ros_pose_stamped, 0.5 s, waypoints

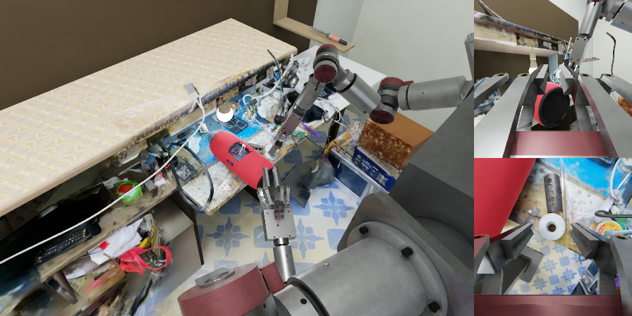R 470 -165 54, 30 15 -94, 45 -89 1, 62. L 351 -6 135, 76 -58 31, -59 -81 -6, 20. Camera -15 476 845, 50 -46 -73, -68 -73 0
right_pose: {position: {x: 0.4704, y: -0.1653, z: 0.0543}, orientation: {x: -0.958, y: -0.230, z: -0.166, w: 0.037}}
right_gripper: {position: 0.0617}
left_pose: {position: {x: 0.3513, y: -0.0057, z: 0.1350}, orientation: {x: 0.551, y: -0.204, z: 0.775, w: 0.235}}
left_gripper: {position: 0.0201}

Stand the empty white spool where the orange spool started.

right_pose: {position: {x: 0.4771, y: -0.1623, z: 0.0304}, orientation: {x: -0.958, y: -0.230, z: -0.166, w: 0.037}}
right_gripper: {position: 0.0356}
left_pose: {position: {x: 0.3514, y: -0.0058, z: 0.1350}, orientation: {x: 0.551, y: -0.204, z: 0.774, w: 0.235}}
left_gripper: {position: 0.0217}
